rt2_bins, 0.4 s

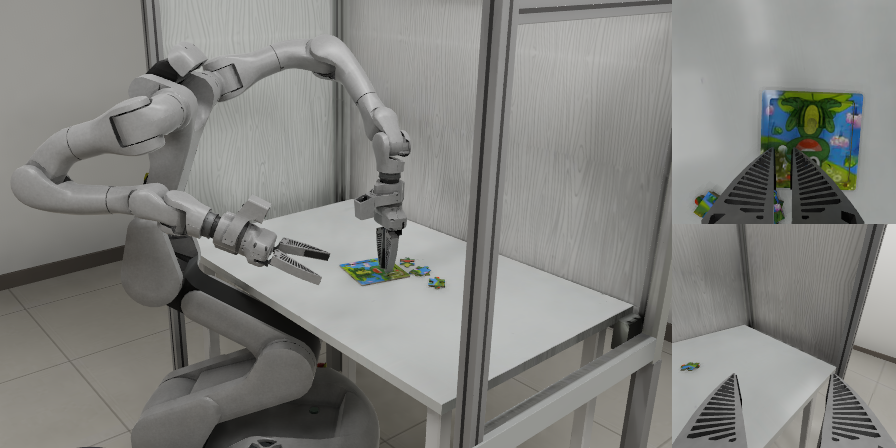R 361 -270 187, 94 -2 -34, -2 -100 1, 119. L 490 117 33, -1 -1 -100, -54 84 0, 21. Camera 548 -1704 814, -10 93 -34, 99 11 0

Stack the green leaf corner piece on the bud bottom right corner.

0 128 128 128 128 128 128 2 127 128 124 128 130 124 210
